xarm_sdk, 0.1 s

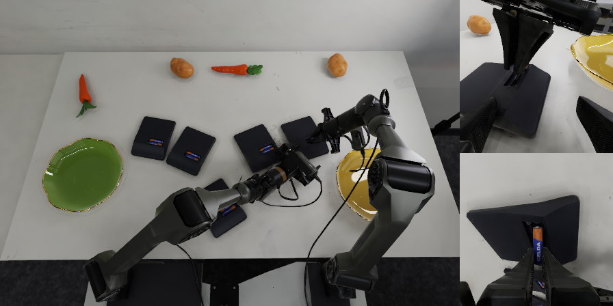R 413 -296 55, 10 38 -92, -98 -12 -16, 9. L 352 -261 37, 56 -76 -33, -81 -59 -1, 93. Camera 5 -5 857, 41 -1 -91, -1 -100 0
right.set_servo_cartesian([413.0, -295.9, 55.0, -170.2, 21.1, -79.6])
right.set_gripper_position(77)
left.set_servo_cartesian([351.9, -261.0, 37.4, -178.4, -71.0, -55.3])
left.set_gripper_position(789)

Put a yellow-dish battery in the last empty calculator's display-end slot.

right.set_servo_cartesian([414.4, -298.0, 48.0, -170.2, 20.7, -79.3])
right.set_gripper_position(0)
left.set_servo_cartesian([349.6, -258.3, 26.5, -179.2, -69.2, -54.5])
left.set_gripper_position(793)
